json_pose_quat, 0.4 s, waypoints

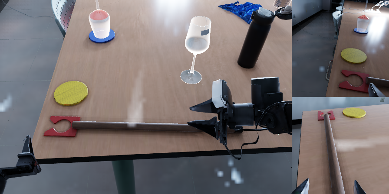R 348 -124 82, 24 93 -28, 97 -26 -2, 49. L 242 314 139, 99 6 -9, 6 -100 4, 87. Camera -58 23 598, 68 -3 -73, -4 -100 0
{"right": {"position": [0.348, -0.124, 0.082], "rotation": [0.371, -0.638, -0.482, -0.471], "gripper": 0.049}, "left": {"position": [0.242, 0.314, 0.139], "rotation": [0.004, -0.736, -0.037, -0.676], "gripper": 0.087}}

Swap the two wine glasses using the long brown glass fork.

{"right": {"position": [0.356, -0.098, 0.071], "rotation": [0.412, -0.596, -0.546, -0.421], "gripper": 0.048}}
